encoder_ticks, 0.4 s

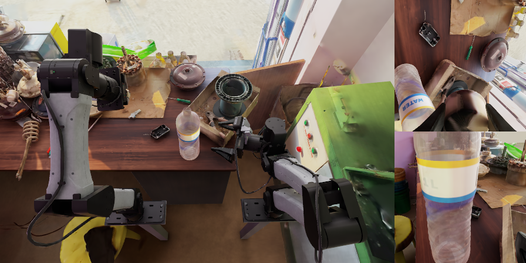R joints 8 59 10 35 -64 -13, 209 -57 160, 29 95 -10, 96 -29 0, 98. L joints -1 74 106 -90 6 -95, 250 217 346, 52 -12 -84, 85 7 52, 32. Camera -180 6 852, 51 1 -86, -2 -100 -2
2144,2723,2161,2450,1320,1906,98,2032,2893,3257,1021,2118,968,32

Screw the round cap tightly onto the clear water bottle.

2154,2742,2151,2487,1297,1919,98,2024,2883,3273,1017,2101,933,0
